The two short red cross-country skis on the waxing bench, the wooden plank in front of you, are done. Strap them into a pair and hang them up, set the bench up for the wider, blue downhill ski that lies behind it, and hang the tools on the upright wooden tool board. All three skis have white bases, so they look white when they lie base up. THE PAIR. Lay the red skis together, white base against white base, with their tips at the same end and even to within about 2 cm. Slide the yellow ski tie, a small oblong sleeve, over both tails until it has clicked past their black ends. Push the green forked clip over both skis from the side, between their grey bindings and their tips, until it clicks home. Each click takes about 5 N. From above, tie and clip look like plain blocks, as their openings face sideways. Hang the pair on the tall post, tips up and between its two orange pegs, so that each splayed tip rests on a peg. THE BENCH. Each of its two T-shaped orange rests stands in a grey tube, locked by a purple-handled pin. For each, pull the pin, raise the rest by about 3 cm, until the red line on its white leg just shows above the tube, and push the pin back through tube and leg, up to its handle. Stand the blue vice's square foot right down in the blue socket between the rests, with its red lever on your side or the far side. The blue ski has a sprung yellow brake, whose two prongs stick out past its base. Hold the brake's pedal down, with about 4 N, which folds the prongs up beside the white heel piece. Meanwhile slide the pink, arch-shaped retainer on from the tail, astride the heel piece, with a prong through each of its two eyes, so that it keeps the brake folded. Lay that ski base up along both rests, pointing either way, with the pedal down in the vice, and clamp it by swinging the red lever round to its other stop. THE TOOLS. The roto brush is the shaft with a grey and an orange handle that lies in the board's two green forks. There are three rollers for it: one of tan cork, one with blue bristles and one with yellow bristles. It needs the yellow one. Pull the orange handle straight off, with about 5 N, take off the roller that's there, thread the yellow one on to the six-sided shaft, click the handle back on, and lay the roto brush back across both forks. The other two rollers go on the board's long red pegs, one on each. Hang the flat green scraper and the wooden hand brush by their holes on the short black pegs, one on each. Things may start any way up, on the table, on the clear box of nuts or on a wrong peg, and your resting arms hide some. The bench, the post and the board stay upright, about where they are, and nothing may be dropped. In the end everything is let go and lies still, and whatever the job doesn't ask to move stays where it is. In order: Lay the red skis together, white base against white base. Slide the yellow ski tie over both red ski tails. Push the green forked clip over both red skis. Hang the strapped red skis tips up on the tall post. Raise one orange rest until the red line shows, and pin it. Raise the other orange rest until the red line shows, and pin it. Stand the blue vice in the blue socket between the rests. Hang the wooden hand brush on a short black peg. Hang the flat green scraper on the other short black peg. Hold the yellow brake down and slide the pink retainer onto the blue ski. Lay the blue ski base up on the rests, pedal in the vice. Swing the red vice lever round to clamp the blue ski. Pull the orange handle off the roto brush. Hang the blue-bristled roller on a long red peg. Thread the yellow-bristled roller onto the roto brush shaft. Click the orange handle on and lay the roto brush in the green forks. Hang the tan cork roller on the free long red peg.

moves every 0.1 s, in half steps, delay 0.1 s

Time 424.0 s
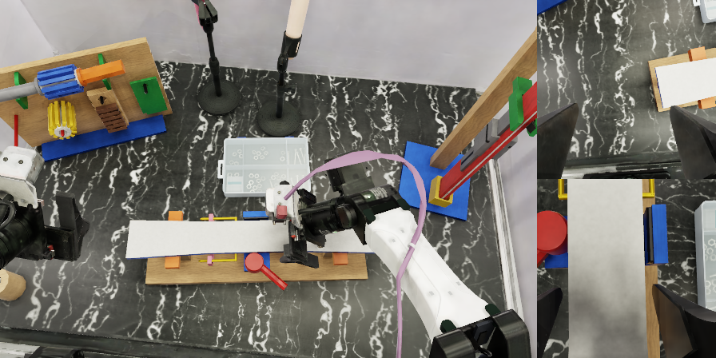C565 R510690306420559497499504600085 L421652306515565574598500480086

R563418503504516502500
R545426493504514502500
R541416485506524501500
R543412485506536501500
R550414482502548500500 L522504499498506502500
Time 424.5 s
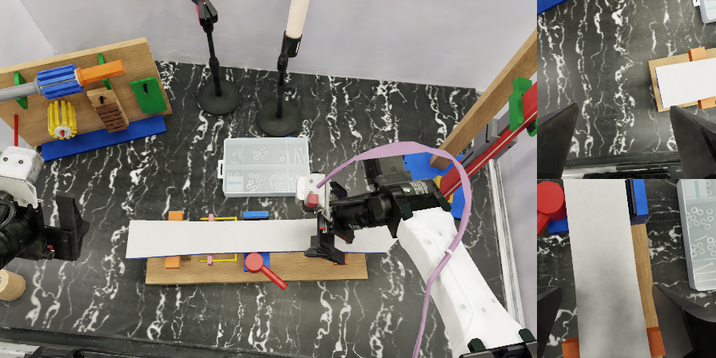C565 R521681307420560506510504599085 L421652306515565574598500480086

R560428477498556498500 L544508499494510503500
R558450481496556496500 L568516496491514505500
R555466486496554496500 L580520495487514508500
R548474494496548496500 L570522496487508510500
R544474499500546498500 L568520494487504514500
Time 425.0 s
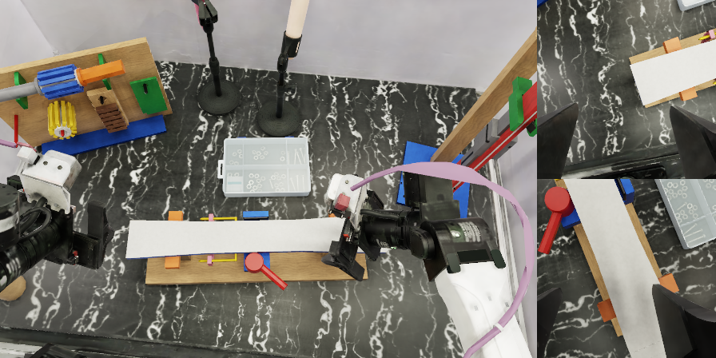C565 R530669301425560527537505593085 L433655305524569569594501466086

R543474503502544498500 L565514490490502515500
R542476501502544498500 L569510488492502517500
R535478506504536498500 L547496492497498510500
R537478506506536497500 L547496492498496514460
R539480506505536495500 L551498490496498517460
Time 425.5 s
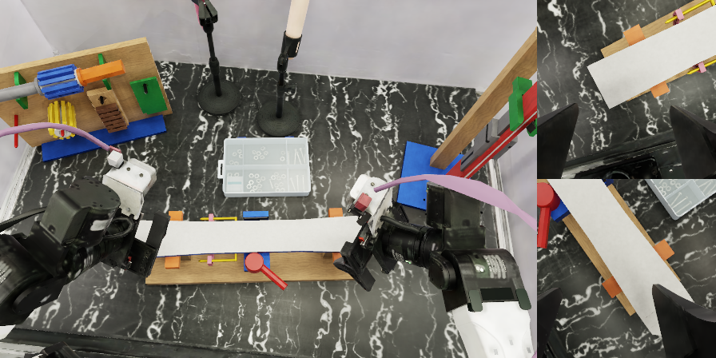C565 R536666298433562541556507583085 L449662303523578558589507455080

R545478505505540495500 L569500488496504521460
R537476508505534495500 L551500490496502519460
R537478508506536497500 L547500490498500520460
R539480506504538498500 L551494490498500520474
R545480503505542495500 L569494488499504522500
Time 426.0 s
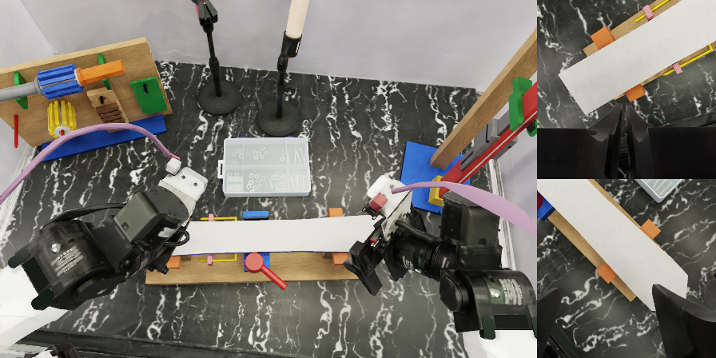C565 R541664296442563551569506572085 L462666300517584552584515448002

R539478506508536497500 L551496490500502520500
R541478505506536497500 L547498488499502522500
R543478507506538497500 L549492486501504522500
R547478507504542496500 L567488486501506522500
R539478506505536495500 L551492486500504520500
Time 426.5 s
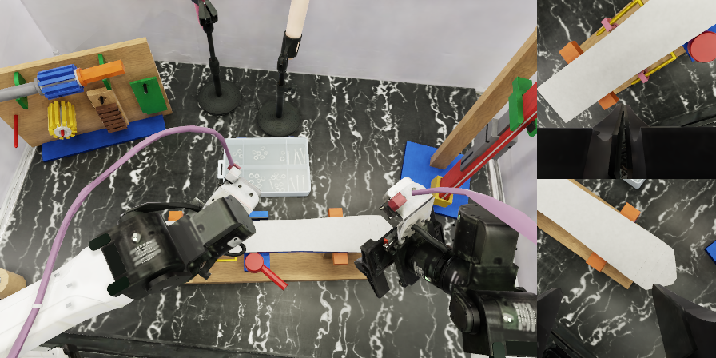C565 R547662295453564561581505558085 L477668298512587547578522441000

R541476503505538495500 L545498485501506522500
R544474501504540498500 L545498485501506524500
R552472498504544498500 L560494483501510524500
R544472501506538497500 L547496484502508520500
R544466501506538497500 L539508485501510522500
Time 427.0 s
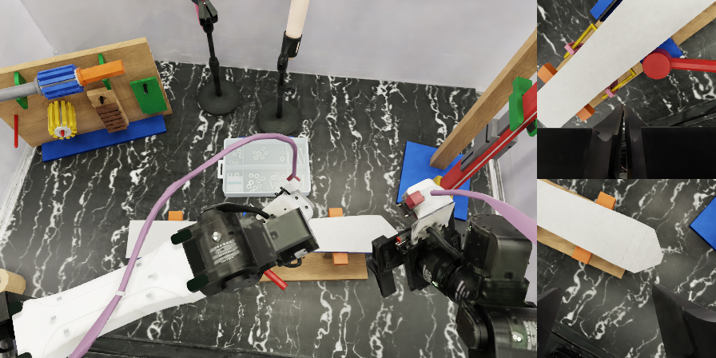C565 R553661294465565567590504543085 L493671296507590544570527434000

R544462501507538495500 L535512488501512524500
R550458498507544495500 L553512490503516522500
R542456501509536495500 L541512489502516520500
R542454499512536497500 L529520487501516522500
R542454501512536497500 L517516490502516520500
